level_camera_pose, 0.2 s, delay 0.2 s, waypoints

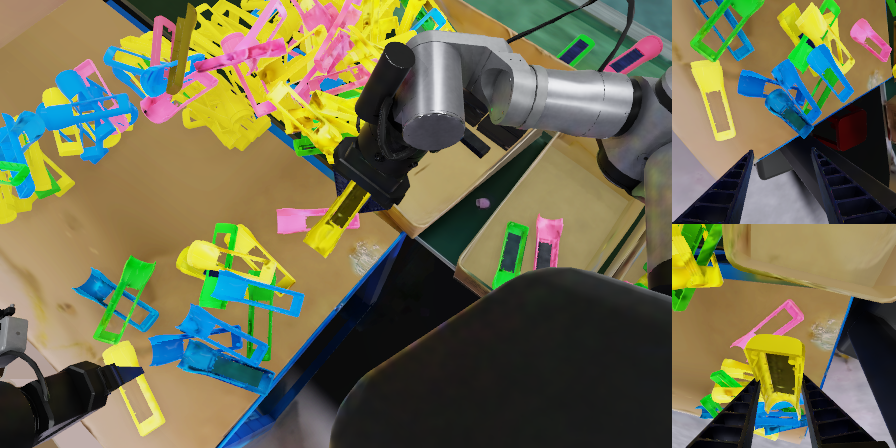R 26 680 293, -25 97 0, 80 21 -57, 42. L -282 615 8, 24 92 32, 83 -36 43, 58. Camera 878, 0 94 35, 100 0 0
R507670323475597500580521443042 L430654252524592532583464543058

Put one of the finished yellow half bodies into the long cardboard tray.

R526670332475597492585518450000 L445665258508598516572483568059
